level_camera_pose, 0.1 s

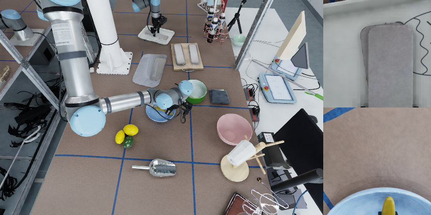R 41 970 630, -27 95 14, -47 0 -88, 17. L -51 990 1526, 0 100 0, -54 0 -84, 68. Camera 1007, 0 83 56, 100 0 0
R510743408473595514453500412017 L487748631500600500446500416068

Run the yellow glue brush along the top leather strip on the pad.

R511744408473595514453500412040 L487748632500600500446500416054
